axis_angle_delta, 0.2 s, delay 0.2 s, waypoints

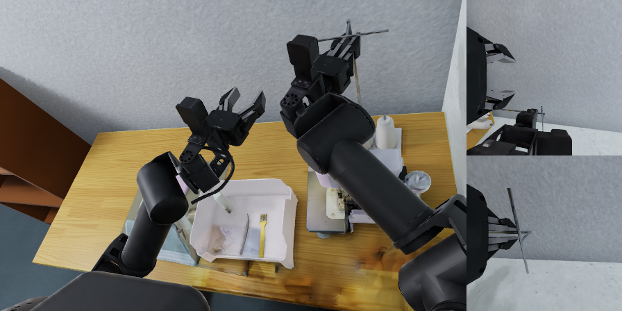R 677 -132 343, 91 -42 -2, -42 -91 -1, 13. L 567 83 333, 96 -29 -7, -29 -96 0, 64. Camera 107 -211 823, 47 45 -76, 23 -89 -39

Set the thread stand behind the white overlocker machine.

right position: 0.0 0.1 -0.3; rotation: -0.08 1.00 0.06 0.5; gripper: 5.0
left position: 0.0 0.0 0.0; rotation: -0.07 -0.27 -0.96 0.9; gripper: 6.5
